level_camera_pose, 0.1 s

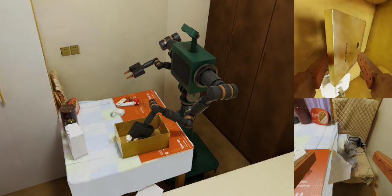R -172 1118 1973, -89 36 -29, -32 -1 95, 72. L -86 1224 1274, -50 85 -15, -81 -52 -27, 34. Camera 1270, 0 56 83, 100 0 0
R457780743411536471468499595072 L479806569450585485419448473034

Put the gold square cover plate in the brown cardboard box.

L481808570450585485419448473034
